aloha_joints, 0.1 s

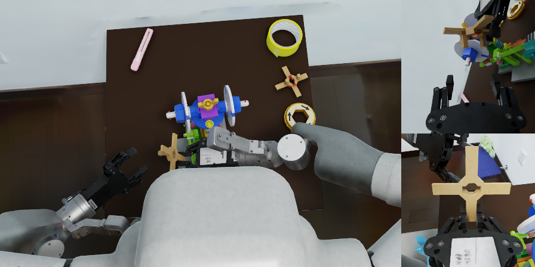R joints 38 45 -90 -94 41 -13 21, 277 56 187, 6 94 -33, 100 -8 -5, 13. L joints -27 67 105 -94 26 -20 56, 267 161 197, 66 -75 -8, -46 -32 -83, 56. Camera 10 23 1291, 28 -1 -96, -3 -100 0
[-0.469, 1.171, 1.826, -1.649, 0.451, -0.345, 0.975, 0.81, 0.662, 0.783, -1.579, -1.638, 0.709, -0.218, 0.366, 0.19]

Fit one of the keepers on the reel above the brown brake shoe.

[-0.348, 1.038, 1.749, -1.518, 0.568, -0.292, 1.152, 0.80, 0.648, 0.785, -1.574, -1.621, 0.724, -0.238, 0.376, 0.00]
